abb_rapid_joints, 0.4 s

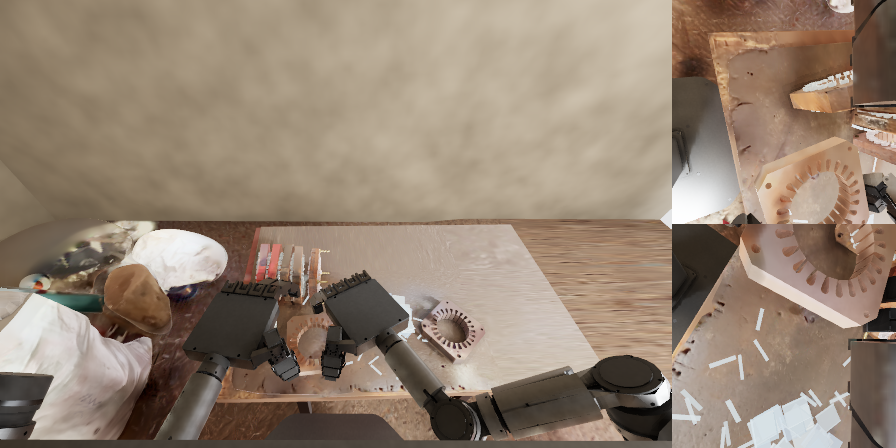R joints 139 -89 -29 76 -43 -66 -57, 321 -3 110, -14 13 -98, -95 25 17, 98, tips -99 1 163, -169 -134 144, -136 -147 149, -52 -80 41, -34 -101 42. L joints -109 -83 5 90 -115 80 -102, 295 117 151, -7 -18 -98, 86 49 -16, 144, tips -106 15 159, -188 172 130, -164 194 131, -47 84 40, -29 104 40. Torso joints 11. Base. Camera 33 0 758, 72 0 -70, 0 -100 1
T_ROB_R: MoveAbsJ [139.1,-89.0,-28.9,75.9,-42.7,-66.0,-57.0], vmax, fine, tool0;
T_ROB_R: g_MoveTo 97.6;
T_ROB_R: Set_thumb [-98.9,0.7,162.9];
T_ROB_R: Set_index [-168.7,-134.2,143.8];
T_ROB_R: Set_middle [-136.5,-147.0,149.5];
T_ROB_R: Set_ring [-51.6,-80.1,41.4];
T_ROB_R: Set_little [-34.3,-100.9,42.5];
T_ROB_L: MoveAbsJ [-109.0,-82.8,4.6,89.7,-115.0,80.4,-102.0], vmax, fine, tool0;
T_ROB_L: g_MoveTo 143.9;
T_ROB_L: Set_thumb [-105.5,14.8,159.1];
T_ROB_L: Set_index [-187.7,171.6,129.6];
T_ROB_L: Set_middle [-164.0,194.0,131.2];
T_ROB_L: Set_ring [-47.2,84.0,39.6];
T_ROB_L: Set_little [-28.7,103.6,40.1];
Set_torso [11.0];
Set_base [0.0,0.0,0.0];

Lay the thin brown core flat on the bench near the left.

T_ROB_R: g_MoveTo 80.4;
T_ROB_R: Set_thumb [-99.2,-0.1,162.8];
T_ROB_R: Set_middle [-136.5,-147.1,149.5];
T_ROB_R: Set_ring [-51.9,-80.3,40.7];
T_ROB_L: MoveAbsJ [-108.3,-84.2,4.7,84.7,-113.7,79.2,-105.3], vmax, fine, tool0;
T_ROB_L: g_MoveTo 140.4;
T_ROB_L: Set_thumb [-105.4,15.1,159.0];
T_ROB_L: Set_index [-186.1,170.0,130.6];
T_ROB_L: Set_middle [-162.5,192.5,132.3];
T_ROB_L: Set_ring [-47.3,84.1,39.1];
T_ROB_L: Set_little [-28.7,103.6,40.0];
